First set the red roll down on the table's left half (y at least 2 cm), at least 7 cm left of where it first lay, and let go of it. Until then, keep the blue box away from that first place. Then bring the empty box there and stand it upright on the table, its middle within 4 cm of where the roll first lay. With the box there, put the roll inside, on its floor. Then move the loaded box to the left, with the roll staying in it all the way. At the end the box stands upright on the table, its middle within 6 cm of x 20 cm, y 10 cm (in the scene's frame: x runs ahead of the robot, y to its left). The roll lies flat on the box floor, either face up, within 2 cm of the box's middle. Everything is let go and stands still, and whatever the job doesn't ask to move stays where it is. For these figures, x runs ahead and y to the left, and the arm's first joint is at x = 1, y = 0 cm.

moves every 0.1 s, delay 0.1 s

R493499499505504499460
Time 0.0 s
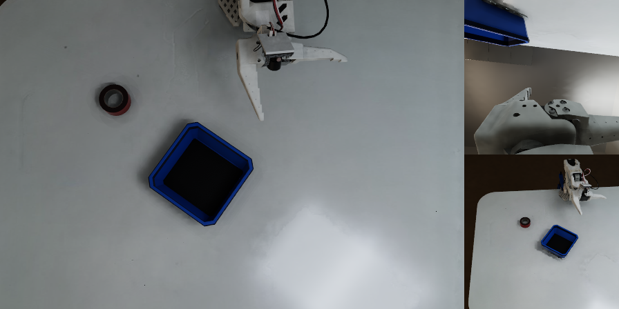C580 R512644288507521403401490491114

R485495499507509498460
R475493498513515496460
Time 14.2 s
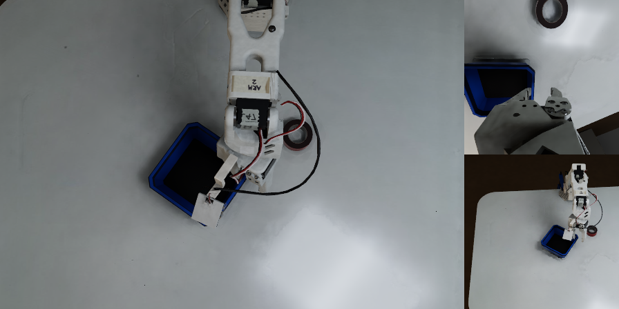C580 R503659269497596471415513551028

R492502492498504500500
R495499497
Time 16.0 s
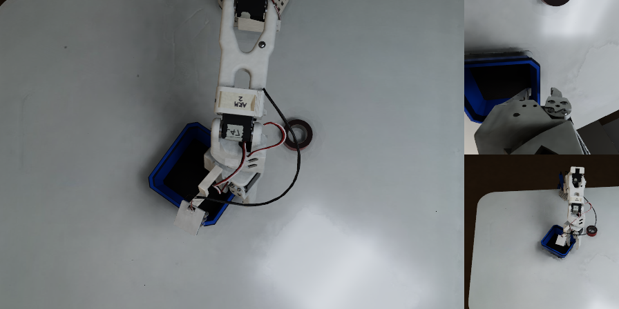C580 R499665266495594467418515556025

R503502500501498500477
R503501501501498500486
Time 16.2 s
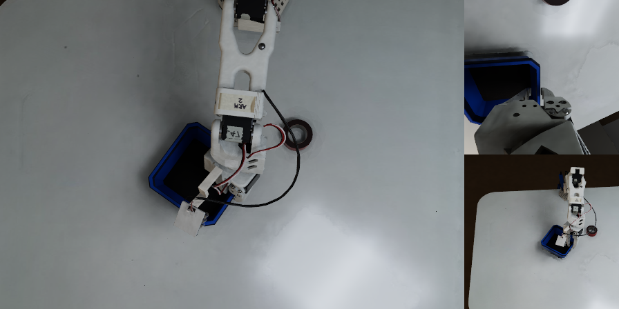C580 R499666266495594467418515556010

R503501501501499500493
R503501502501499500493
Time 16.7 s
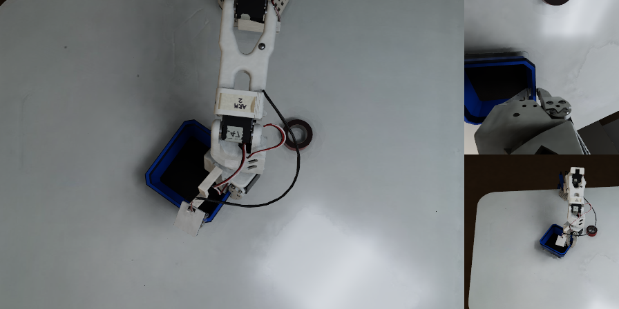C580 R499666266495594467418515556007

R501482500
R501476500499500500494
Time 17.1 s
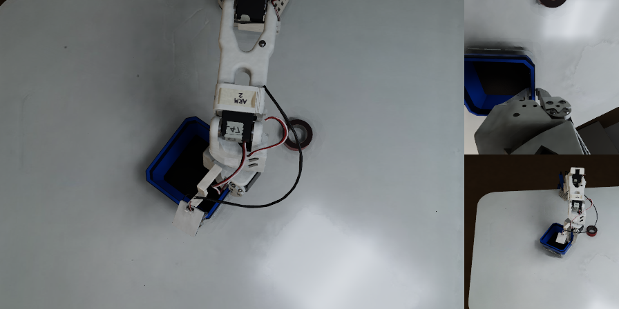C580 R499660266495595469418514556006

R501486499
R500494499
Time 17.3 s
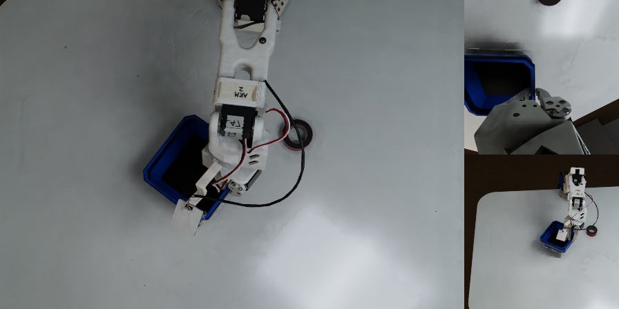C580 R499656266495594467418515556006

hold
R501497500
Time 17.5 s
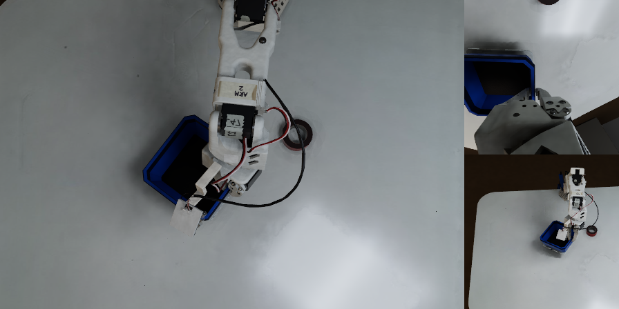C580 R499656266495594467418515556006

R501497500
R501498500
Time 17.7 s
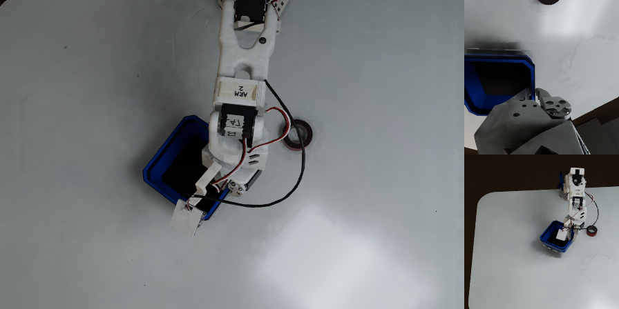C580 R499656266495594467418515556006

R501498500
hold
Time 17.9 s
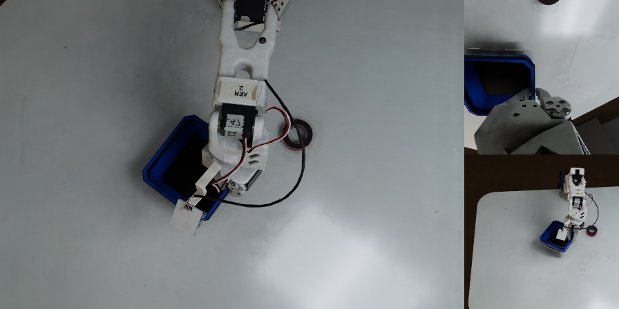C580 R499656266495594467418515556006

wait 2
R496499503
R490499507500502501494
R482500513501503502494
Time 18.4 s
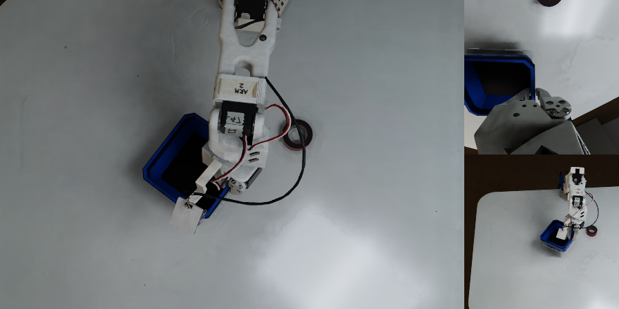C580 R499656267495595468418515556006

R472500518501505503494
R463500524502506504494
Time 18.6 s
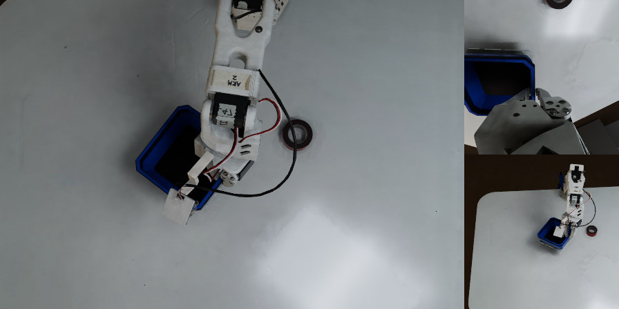C580 R496656270493595469419513557006

R458501529503506504494
R454502533503508504494
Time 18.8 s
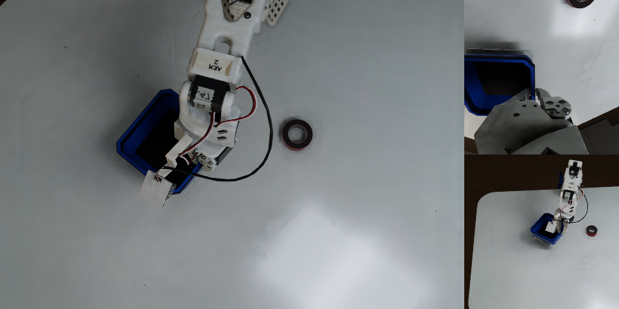C580 R490656274491595471420511559006

R452503534504509504494
R457508530503509503494
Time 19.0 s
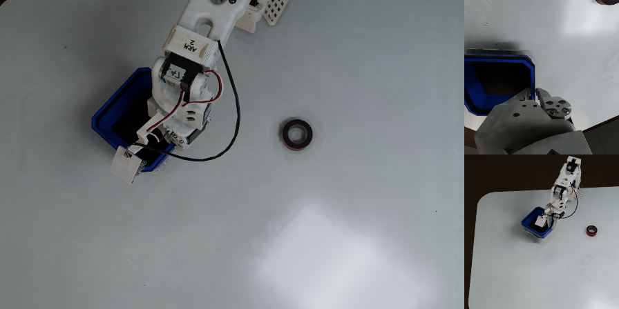C580 R479656282486596475423506564006

R463513526503509502494
R476519518502506501494
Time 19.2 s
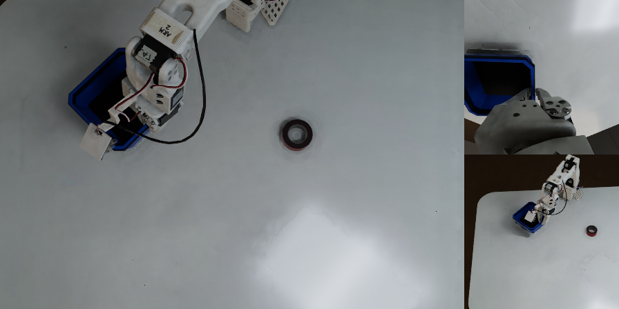C580 R472657287483596477427503568006

R485523511501504501494
R495521506
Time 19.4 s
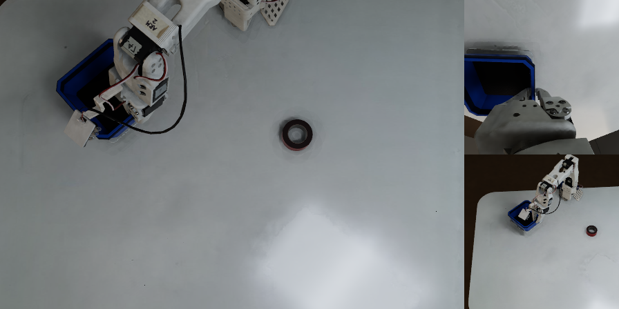C580 R466661291480595478430501571006

R498516504
R499509502501500500516
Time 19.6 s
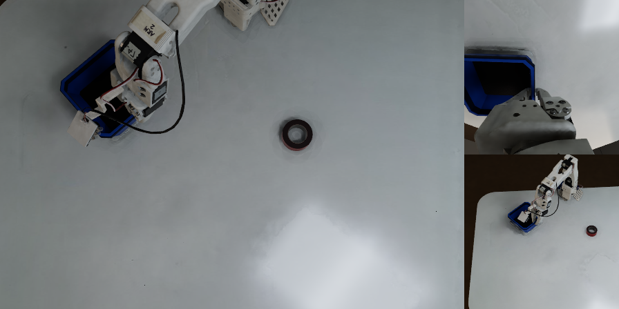C580 R466665292480596479430501572006

R499505502502500499516
R499503501501500499513
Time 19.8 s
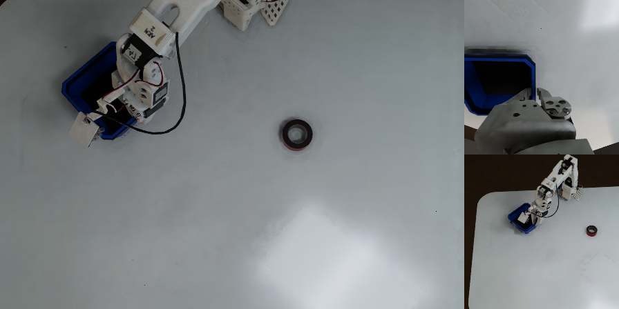C580 R466665292480596479430501572013

R499503502
R500503502
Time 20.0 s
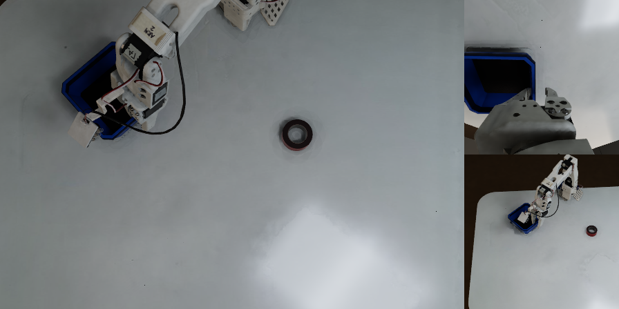C580 R465665292479595479430501572020

R500503502
R500503502
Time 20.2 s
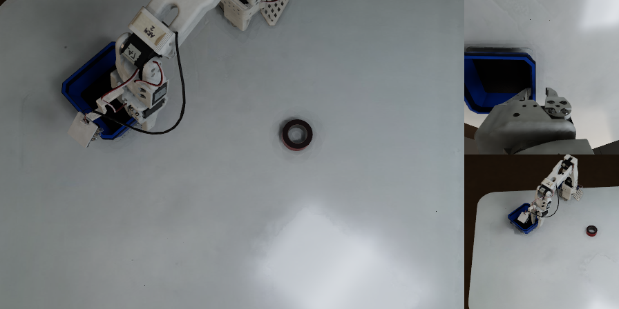C580 R465665292479595479430501571021

R500502501
R500502501
hold
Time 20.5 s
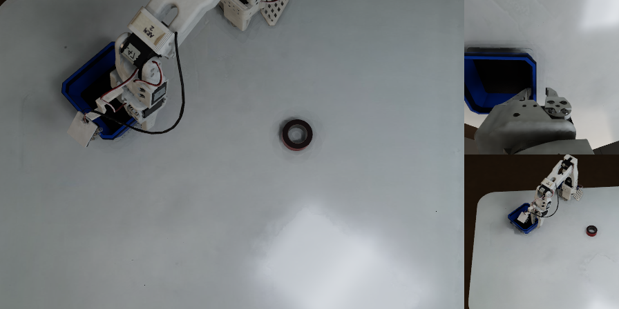C580 R465665292479596479430501572021

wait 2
R501491502
R504482503501499499500
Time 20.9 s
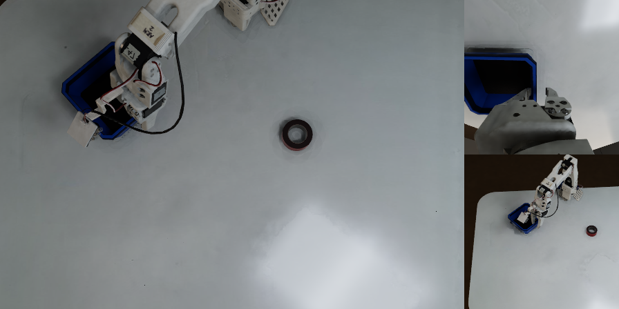C580 R466665293480596480430501572021

R524483501503489499538
R541486496503478499538
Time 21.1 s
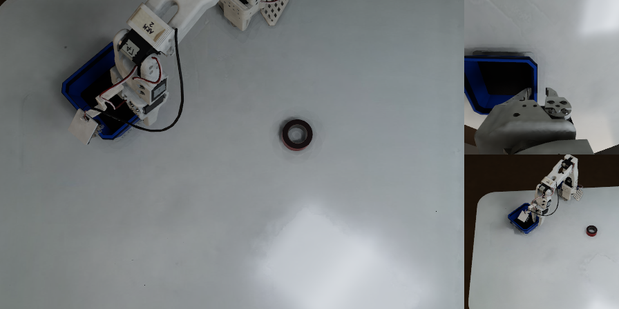C580 R467663294482597481429500571026

R557493495507468497526
R562497495509463497508
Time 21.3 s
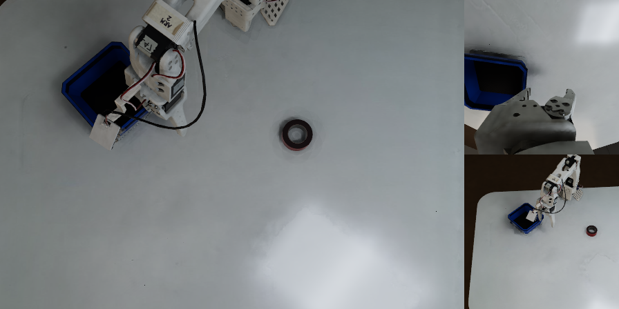C580 R476660293486597482418499557054

R560498496510462498500
R557498497510462499500
